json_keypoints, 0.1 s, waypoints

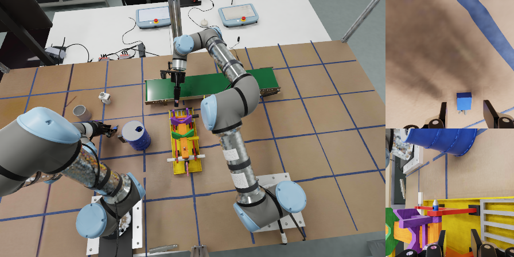R 528 33 128, -79 18 -59, 60 2 -80, 32. L 478 414 24, 39 -31 -87, 65 76 2, 45. Camera -36 -11 1019, 42 -3 -91, -11 -99 -2
{"right": {"points": [622.4, 11.0, 198.6, 512.3, 32.5, 148.5, 543.8, 33.4, 106.9]}, "left": {"points": [431.4, 451.6, 128.3, 499.5, 438.6, 25.0, 457.0, 388.9, 24.0]}}

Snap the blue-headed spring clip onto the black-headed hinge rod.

{"right": {"points": [622.7, 9.7, 198.0, 512.8, 32.1, 148.1, 544.2, 32.8, 106.5]}, "left": {"points": [434.6, 449.9, 124.7, 501.5, 436.5, 20.7, 458.5, 386.6, 20.3]}}
